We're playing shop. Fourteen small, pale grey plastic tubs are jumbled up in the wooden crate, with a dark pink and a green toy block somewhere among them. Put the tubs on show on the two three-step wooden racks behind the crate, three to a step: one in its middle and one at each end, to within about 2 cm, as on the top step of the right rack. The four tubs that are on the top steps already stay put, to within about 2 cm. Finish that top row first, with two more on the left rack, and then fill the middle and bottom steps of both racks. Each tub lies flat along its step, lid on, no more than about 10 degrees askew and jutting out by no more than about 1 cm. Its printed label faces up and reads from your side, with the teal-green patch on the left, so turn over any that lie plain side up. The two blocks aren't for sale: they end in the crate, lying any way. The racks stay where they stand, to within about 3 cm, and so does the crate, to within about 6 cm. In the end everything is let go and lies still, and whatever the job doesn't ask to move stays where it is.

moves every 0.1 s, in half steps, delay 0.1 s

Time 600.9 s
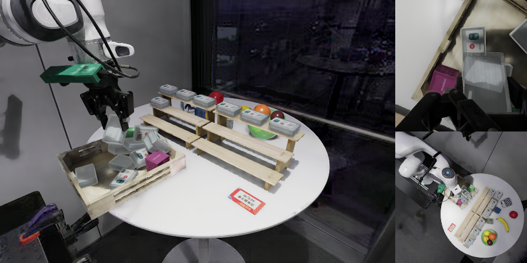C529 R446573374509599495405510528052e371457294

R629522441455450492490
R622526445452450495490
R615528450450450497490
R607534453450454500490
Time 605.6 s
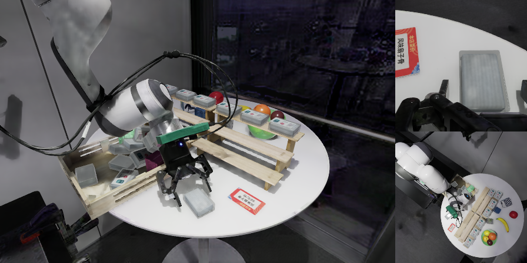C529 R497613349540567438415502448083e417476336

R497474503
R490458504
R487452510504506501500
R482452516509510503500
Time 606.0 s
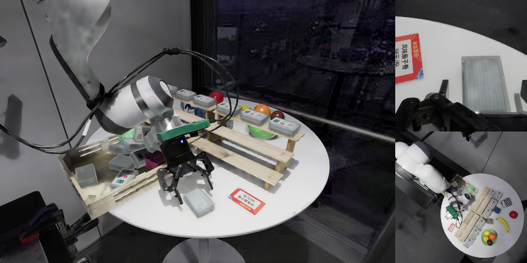C529 R498610349541567437414504448083e416475336

R475462517520530508500
R473472516528546511500
R486480514536566512500
R502486513537580513500
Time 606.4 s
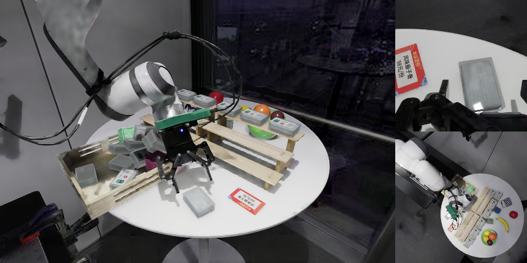C529 R496604351531572438407509463083e414472333

R514494511534590514500
R523502514530594515500
R526512519520598517500
R529524525513600518500
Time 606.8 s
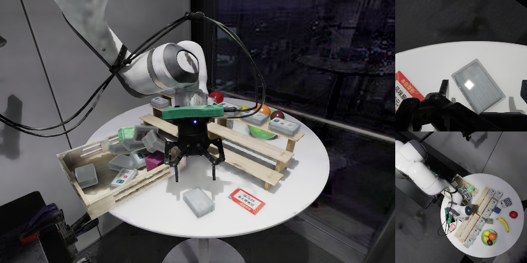C529 R497598350501583444401507509083e417473330

R532530528503600520500
R537534530495600523500
R540532530488596524500
R543530530482590524500
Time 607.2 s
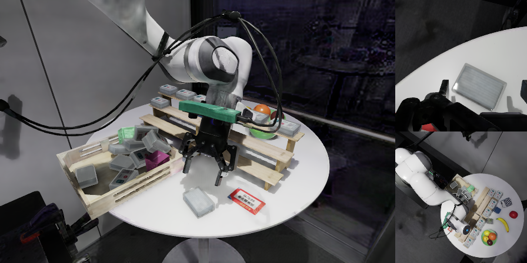C529 R499597349467582453417500556083e428482332

R540532530482574522500
R536534529483560520500
R520542525489540514500
R507546521496524510500
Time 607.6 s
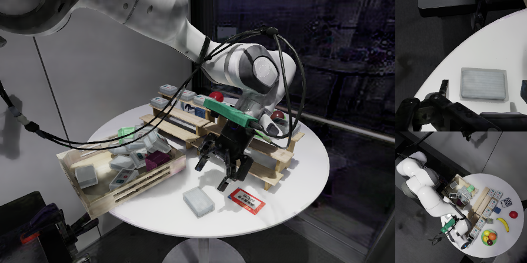C529 R502598349442572462446501584083e441498334

R502540521500512506500
R496528521504508504500
R498518523506506503500
R500514523506506503500
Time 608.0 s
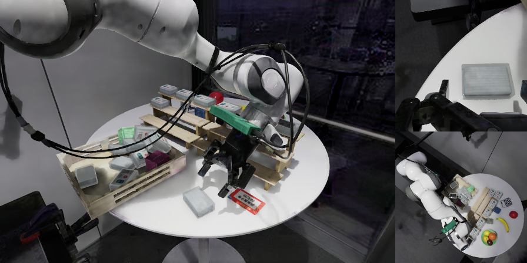C529 R503601349440570462449502586083e444504335

R499514521506506503500
R499514521506506503500
R502516516504504501500
R503514508
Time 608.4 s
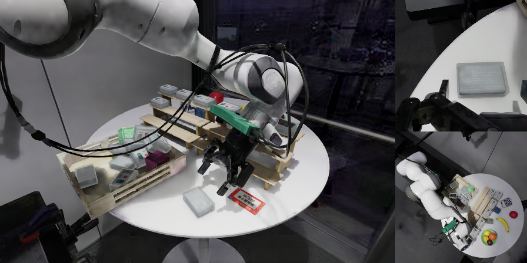C529 R502602351439571465451500587083e444505335

R501512504
R501506501
hold
hold
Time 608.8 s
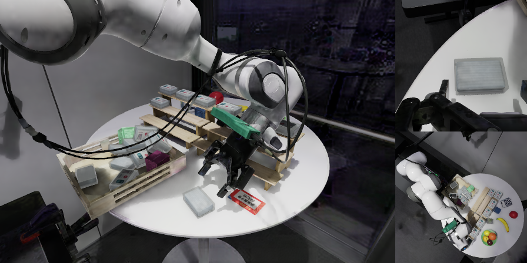C529 R503604352438571466451500587083e445506335

R499494501
R497496500
R497496500
R497498500
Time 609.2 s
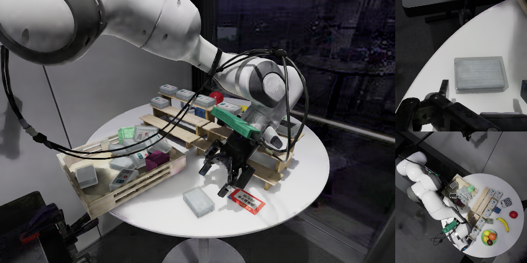C529 R503603352439571466451500587083e445507335

R497498497
hold
R497498497
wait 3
R487506496501496501500
R480516492501492501500
R476520491501490501500
R477522489501490499500
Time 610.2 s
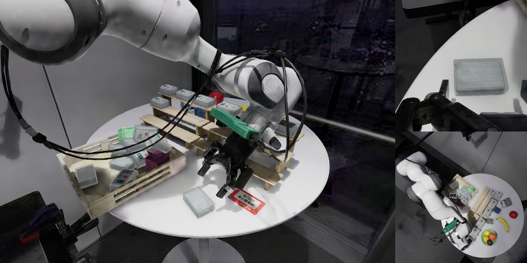C529 R502604352438570465451500587083e445506336

R483518486501490499500
R488512486503492497500
R495506485503492497500
R498504484501492496500
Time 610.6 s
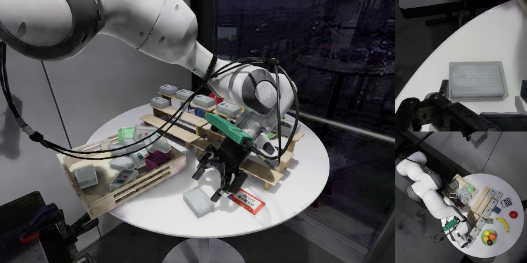C529 R498607352438569464450499586083e444505336

R500504486501492496500
R501504487501492496500
R501504487501492496500
R503504489501492496500
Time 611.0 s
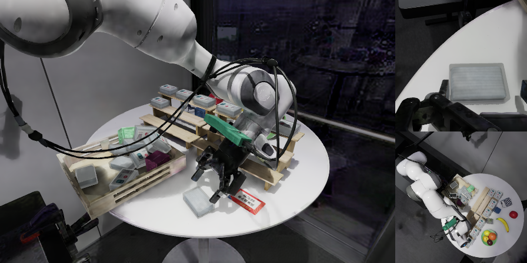C529 R498607351438569464450499586083e443504336

R503504489501492496500
R503504489501492496500
R503506489501492496500
R500504489500494497500
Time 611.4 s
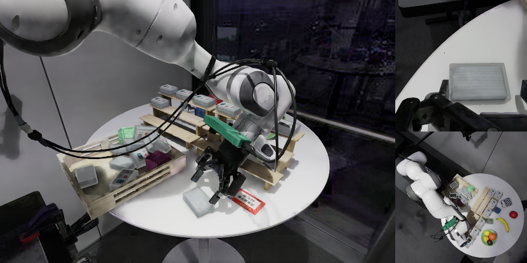C529 R498608351438570464449499586083e443503336

R498502490
R498502490
R501502490
R501504490
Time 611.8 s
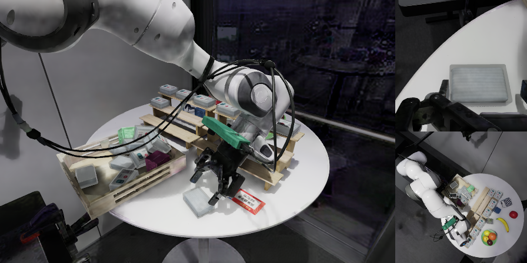C529 R497609350439570464449499586083e442502336

R501504490
R503504491
R503504491
R503502491
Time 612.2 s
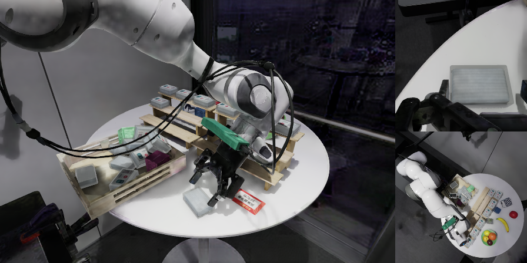C529 R497609350438570464449499586083e442502336

R500504492
R498504490
R494510486
R490516485
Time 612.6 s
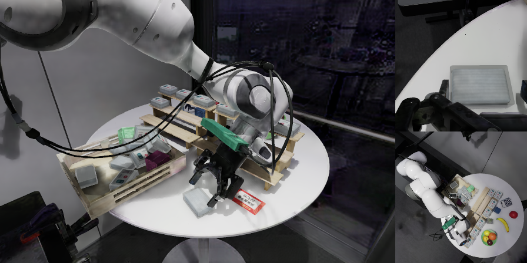C529 R496609350439571464449499586083e442502336

R484522482
R480528478
R481528479
R484522482
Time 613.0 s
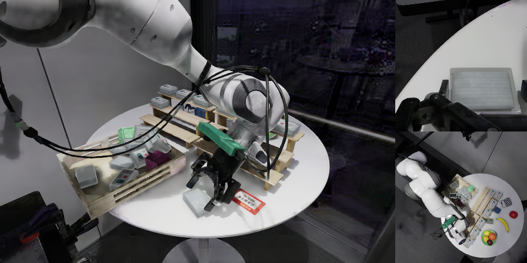C529 R494613348439570464449499586083e442501336

R491512486
R497502492
R501498493
R503496494
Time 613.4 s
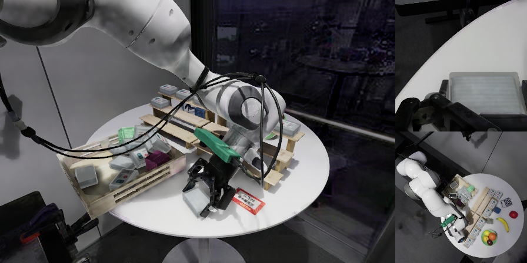C529 R492615347438570464449499586083e441500335

R506498494
R506498494
R504500496
R503500497
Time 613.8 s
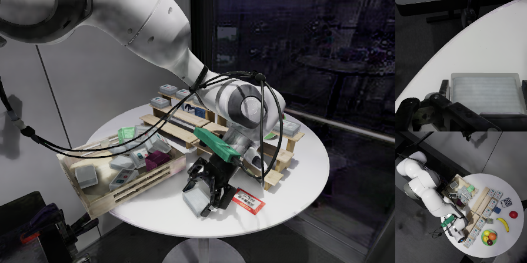C529 R492614347439570463448499585083e441500335

hold
hold
hold
hold
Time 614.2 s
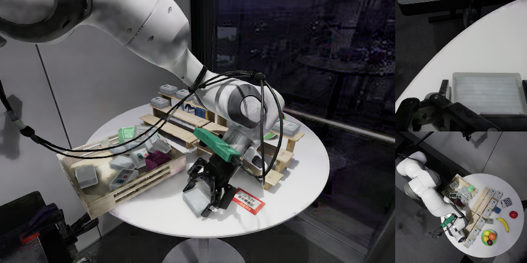C529 R493614346440571463447500585083e441499336

R500500500500500500460
R500500500500500500460
R500500500500500500460
R500500500500500500460
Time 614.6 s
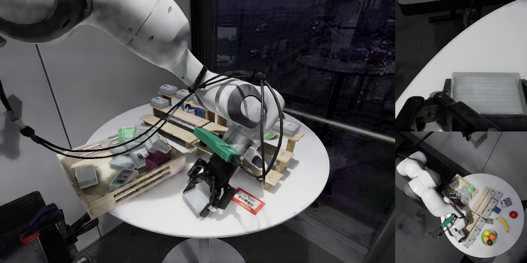C529 R493614346440571463447500585077e441499336

R500500500500500500460
R500500500500500500460
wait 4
R500492500503500497490
R500482500506500494490
R501480501518502481490
